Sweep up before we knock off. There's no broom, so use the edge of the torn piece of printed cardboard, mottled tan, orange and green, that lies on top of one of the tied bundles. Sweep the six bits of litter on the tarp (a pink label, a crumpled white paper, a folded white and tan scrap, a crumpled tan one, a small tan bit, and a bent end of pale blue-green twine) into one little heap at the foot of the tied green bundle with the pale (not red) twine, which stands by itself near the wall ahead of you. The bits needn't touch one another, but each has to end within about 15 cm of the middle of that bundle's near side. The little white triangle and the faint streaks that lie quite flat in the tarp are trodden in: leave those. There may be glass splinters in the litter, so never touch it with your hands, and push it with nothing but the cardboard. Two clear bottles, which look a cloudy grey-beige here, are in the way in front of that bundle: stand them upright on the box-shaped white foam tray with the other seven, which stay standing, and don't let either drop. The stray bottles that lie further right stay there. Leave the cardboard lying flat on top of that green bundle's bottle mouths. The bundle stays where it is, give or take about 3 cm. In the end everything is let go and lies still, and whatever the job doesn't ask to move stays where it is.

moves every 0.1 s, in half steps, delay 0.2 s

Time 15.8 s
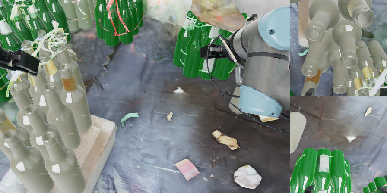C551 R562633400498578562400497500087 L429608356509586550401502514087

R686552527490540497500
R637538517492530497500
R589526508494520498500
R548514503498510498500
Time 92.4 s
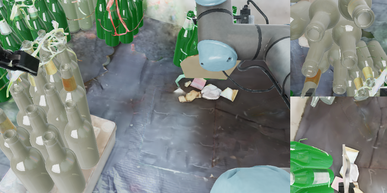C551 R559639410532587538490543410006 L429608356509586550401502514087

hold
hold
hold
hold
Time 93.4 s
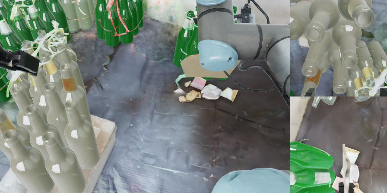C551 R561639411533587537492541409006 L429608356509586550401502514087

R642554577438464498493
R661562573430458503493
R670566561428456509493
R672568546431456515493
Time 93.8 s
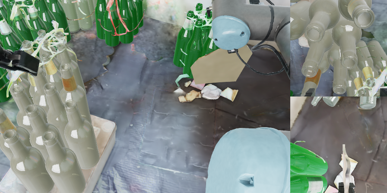C551 R574643420531593521504520402006 L429608356509586550401502514087

R658566529437460518493
R637558515447466520493
R605546505461474517493
R568532501475482512493
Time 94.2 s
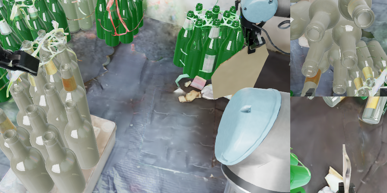C551 R594651425524597498521493403006 L429608356509586550401502514087

R540520499486490507493
R522512501492496505493
R512508501
R506506502
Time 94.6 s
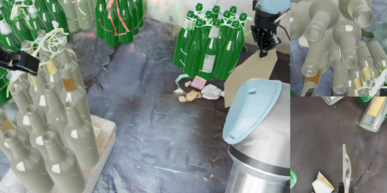C551 R602654425520598490529485405006 L429608356509586550401502514087

R504506502
R502504500
hold
hold
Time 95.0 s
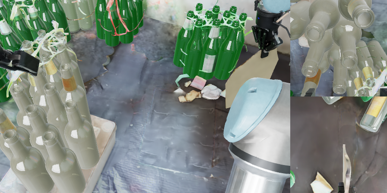C551 R602655425519598489529484406006 L429608356509586550401502514087

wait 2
R500512500
R500524502
R500534502
R500542502502502500493
R500546502
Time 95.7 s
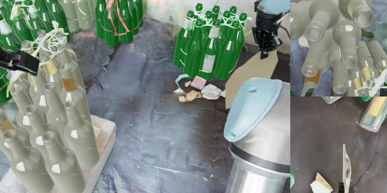C551 R602656426519598489529484406006 L429608356509586550401502514087

R500550502
R500542502
R498530506502506500493
R499520510502512500493
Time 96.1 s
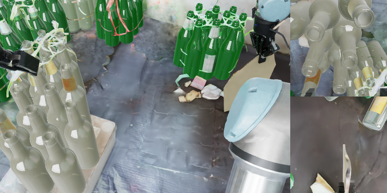C551 R602662426519598490528484405006 L429608356509586550401502514087

R495512520504512502493
R492508531504510502493
R490504533504506502493
R484502537504498502493
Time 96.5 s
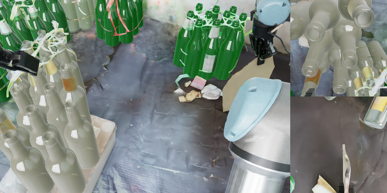C551 R603664427519598490524486404007 L429608356509586550401502514087

R481498541506490502492
R479496542506484502491
R475496544506478504491
R473494546506472504492
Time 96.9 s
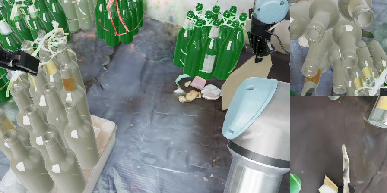C551 R601665431518598492525487404008 L429608356509586550401502514087

R473494544504472502492
R475496538504472502492
R476496534504474502492
R489454513502482502492
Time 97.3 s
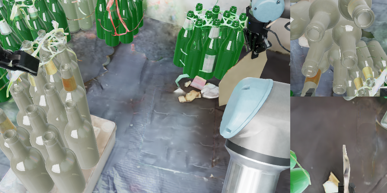C551 R599664436517598496536490407007 L429608356509586550401502514087

R498412496502488502493
R500398476516498493493
R501396462529504484493
R501400452543510477493
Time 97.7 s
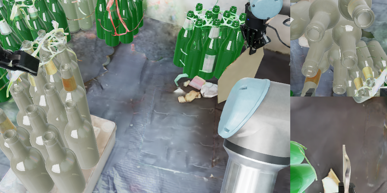C551 R597659438517599498542491410007 L429608356509586550401502514087

R498414446550514473493
R492420442554516472493
R492422440558518474493
R490422439561520476493
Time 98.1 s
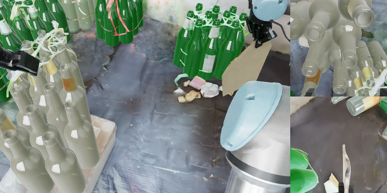C551 R598648433526595514538503408007 L429608356509586550401502514087

R490422439561520480493
R490422439563520482493
R490424439563520484493
R490424439563520486493
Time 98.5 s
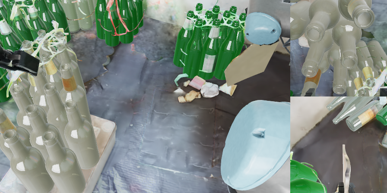C551 R597639426537586534532522408007 L429608356509586550401502514087

R490424439563520488493
R490424439564520492493
R490422439564520494493
R490422439566520496493
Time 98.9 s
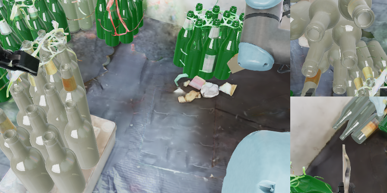C551 R596631419546573551526544414007 L429608356509586550401502514087

R490422439566520498493
R490422439566518500493
R490424439566518504493
R490424437567518506493
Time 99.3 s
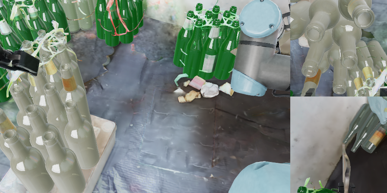C551 R595622412552556565520565427007 L429608356509586550401502514087

R490424437567516507493
R490424437565516510493
R490424437565516510493
R491440451549512509493
